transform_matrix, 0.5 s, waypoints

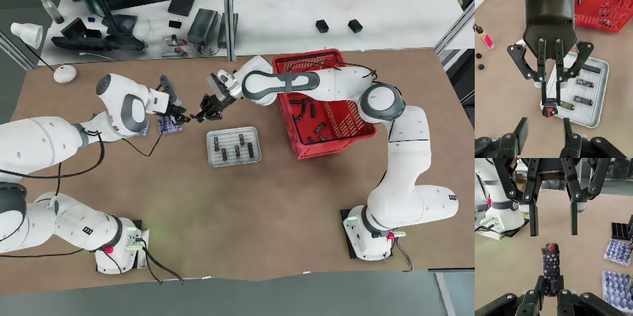R 432 156 235, -35 79 -50, 92 40 0, 19. L 415 207 285, 22 -50 -84, -92 -40 0, 45. Camera -175 15 1166, 41 -1 -91, -5 -100 -1
right matrix: -0.200 0.917 -0.345 0.432 0.458 0.399 0.794 0.156 0.866 0.001 -0.500 0.235; gripper: 0.019
left matrix: 0.338 -0.916 0.216 0.415 -0.767 -0.401 -0.501 0.207 0.545 0.004 -0.838 0.285; gripper: 0.045

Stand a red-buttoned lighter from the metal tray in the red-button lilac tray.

right gripper: 0.000
left matrix: 0.339 -0.916 0.214 0.417 -0.767 -0.401 -0.501 0.191 0.544 0.006 -0.839 0.269; gripper: 0.044
